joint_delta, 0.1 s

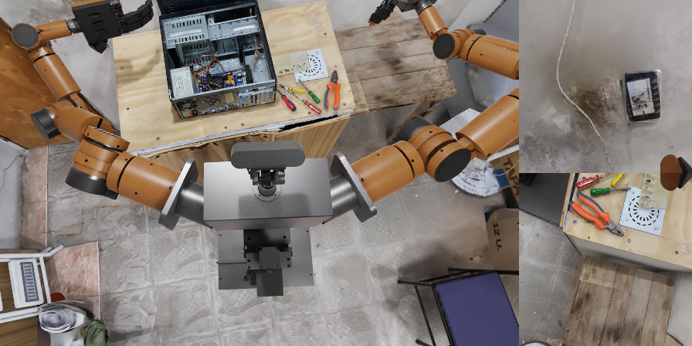R joints 60 19 92 95 -49 -35 -12, 599 -431 348, 6 31 -95, -95 32 5, 150, tips -94 -45 167, -184 -206 116, -160 -231 112, -37 -91 43, -18 -109 36. L joints -105 -33 -138 64 -116 -101 -42, 658 537 305, 86 27 -44, 46 -78 43, 151, tips -94 46 167, -183 208 115, -159 231 112, -36 90 44, -18 109 35. Camera -262 22 1280, 27 0 -96, -4 -100 -1

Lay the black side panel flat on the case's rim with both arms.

R421631526450577528540500t500500500i500500500m500500500r500500500l500500500 L505485504488509520521500t500500500i501500501m500500500r500500500l500500500
